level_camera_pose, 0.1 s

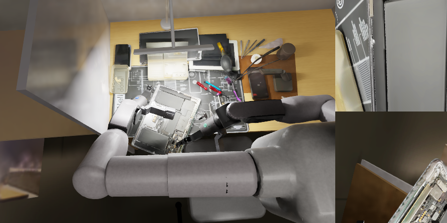R 74 877 126, -52 83 -21, -77 -56 -32, 70. L -74 890 379, 25 69 67, -24 72 -65, 0. Camera 899, 0 96 29, 100 0 0
R519719281448583479423444468070 L482722345525569567476572435000

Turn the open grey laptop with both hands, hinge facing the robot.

R518719282448582478424443469070
